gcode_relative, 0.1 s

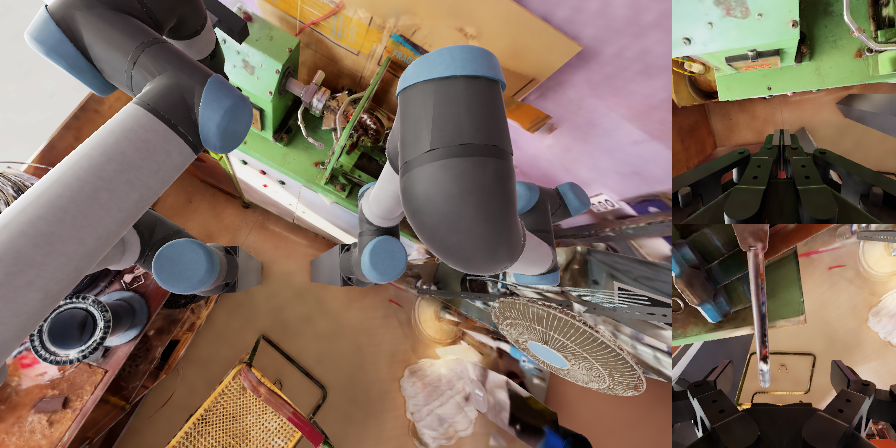R 45 -551 136, -24 20 -95, -64 -77 0, 84. L 352 153 315, 12 -7 -99, -59 -81 -1, 1. Camera -33 26 828, 20 -21 -96, -4 -98 20

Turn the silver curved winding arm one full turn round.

T1 G91 G1 X1.5 Y-16.8 Z9.4 A0.1 B0.0 C0.2 S84.8
T2 G91 G1 X4.4 Y-17.8 Z-0.8 A-0.8 B-0.9 C1.0 S0.0
